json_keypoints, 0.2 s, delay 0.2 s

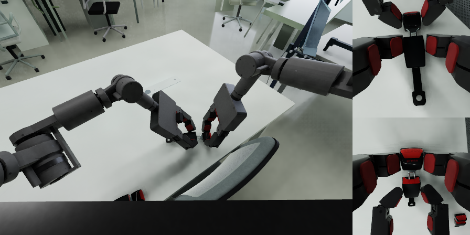R 598 -163 26, -2 25 -97, -100 -8 0, 29. L 596 -92 43, 8 -59 -80, -99 3 -12, 29. Base. Head 0 52. Camera 139 -2 764, 62 -1 -79, -1 -100 0
{"right": {"points": [599.8, -193.1, 142.0, 622.1, -160.7, 26.0, 572.9, -164.7, 25.9]}, "left": {"points": [586.9, -21.0, 139.8, 571.9, -91.0, 40.5, 620.0, -92.5, 46.1]}, "base": [0.0, 0.0, 0.000], "head": [0.000, 0.906]}

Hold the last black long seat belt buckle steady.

{"right": {"points": [602.1, -226.6, 142.3, 619.8, -194.6, 26.3, 580.1, -197.9, 26.1]}, "left": {"points": [586.9, -21.0, 139.8, 576.5, -91.2, 41.1, 615.3, -92.4, 45.6]}, "base": [0.0, 0.1, 0.000]}
